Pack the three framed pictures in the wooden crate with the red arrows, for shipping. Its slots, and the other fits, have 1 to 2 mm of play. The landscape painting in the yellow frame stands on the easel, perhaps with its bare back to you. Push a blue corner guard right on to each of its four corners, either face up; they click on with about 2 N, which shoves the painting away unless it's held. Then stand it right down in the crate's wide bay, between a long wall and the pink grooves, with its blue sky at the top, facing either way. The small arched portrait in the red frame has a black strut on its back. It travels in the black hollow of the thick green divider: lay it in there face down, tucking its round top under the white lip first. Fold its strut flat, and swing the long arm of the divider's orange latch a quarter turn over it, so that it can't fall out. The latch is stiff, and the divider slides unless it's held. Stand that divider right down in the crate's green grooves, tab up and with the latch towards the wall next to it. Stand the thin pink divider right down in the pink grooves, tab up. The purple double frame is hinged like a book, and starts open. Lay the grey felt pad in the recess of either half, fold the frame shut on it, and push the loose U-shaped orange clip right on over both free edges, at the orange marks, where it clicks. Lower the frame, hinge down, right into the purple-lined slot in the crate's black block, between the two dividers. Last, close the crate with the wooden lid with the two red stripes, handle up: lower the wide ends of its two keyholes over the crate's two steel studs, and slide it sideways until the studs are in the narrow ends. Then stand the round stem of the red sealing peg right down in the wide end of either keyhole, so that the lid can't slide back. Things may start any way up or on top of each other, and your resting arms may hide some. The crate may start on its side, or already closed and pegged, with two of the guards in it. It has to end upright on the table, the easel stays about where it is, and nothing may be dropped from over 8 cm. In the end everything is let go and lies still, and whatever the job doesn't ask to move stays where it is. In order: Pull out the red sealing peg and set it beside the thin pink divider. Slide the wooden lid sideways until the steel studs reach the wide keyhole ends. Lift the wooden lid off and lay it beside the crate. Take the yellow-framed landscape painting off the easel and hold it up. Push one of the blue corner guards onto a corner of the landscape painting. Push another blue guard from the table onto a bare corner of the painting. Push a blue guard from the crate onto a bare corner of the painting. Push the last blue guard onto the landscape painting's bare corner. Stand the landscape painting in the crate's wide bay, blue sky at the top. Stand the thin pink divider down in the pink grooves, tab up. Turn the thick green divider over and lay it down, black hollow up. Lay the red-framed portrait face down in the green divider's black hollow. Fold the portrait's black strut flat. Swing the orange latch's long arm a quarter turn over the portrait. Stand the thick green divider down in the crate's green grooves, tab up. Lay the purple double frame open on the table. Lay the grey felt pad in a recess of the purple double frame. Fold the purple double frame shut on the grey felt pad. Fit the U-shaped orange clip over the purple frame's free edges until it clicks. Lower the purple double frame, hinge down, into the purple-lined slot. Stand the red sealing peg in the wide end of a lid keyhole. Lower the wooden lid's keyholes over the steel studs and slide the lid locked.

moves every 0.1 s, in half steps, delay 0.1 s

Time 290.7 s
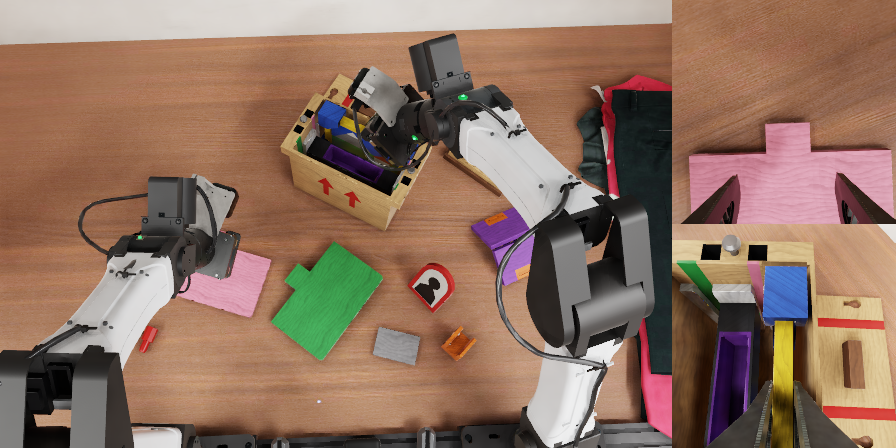C570 R515697360444577532548498588012 L457716320511591540596501472056

R499520503
R499520503
R499520503
R499518503
R501518502
R501518502
R498518501
R498518501
R501516502
R503516501
R502516499
R502514499
